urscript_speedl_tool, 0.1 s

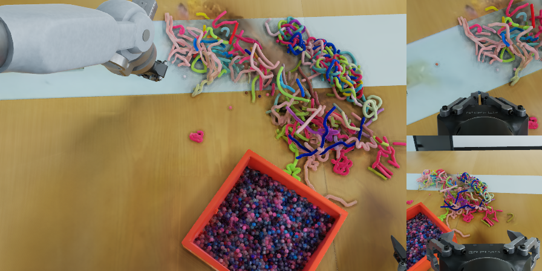R 373 840 143, -14 60 79, 99 2 16, 102. L -108 944 492, 8 97 23, 94 0 -33, 5. Camera 1009, 0 94 35, 100 0 0

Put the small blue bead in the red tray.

speedl(in_tool([0.000, 0.000, 0.000, 0.00, 0.00, 0.00]), a=5) # right
rq_move(0) # right
speedl(in_tool([-0.075, 0.114, -0.060, 0.00, 0.00, 0.00]), a=5) # left
rq_move(255) # left
